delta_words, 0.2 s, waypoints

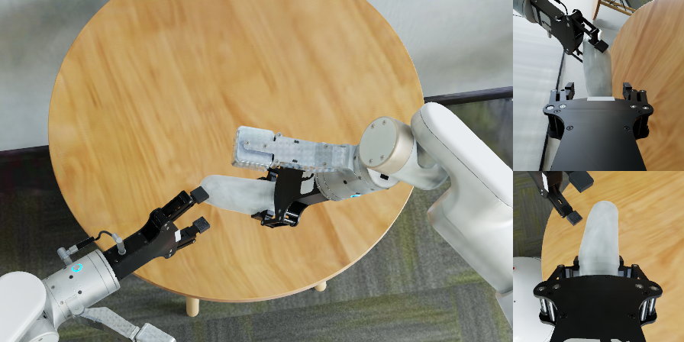R 12 932 300, -58 81 8, 12 -1 99, 39. L -79 931 280, 79 17 59, -3 97 -25, 68. Camera 1056, 0 94 34, 100 0 0

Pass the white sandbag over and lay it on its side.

R right 0 close 19 L right 17 down 3 away 10 tipaway 0 open 1
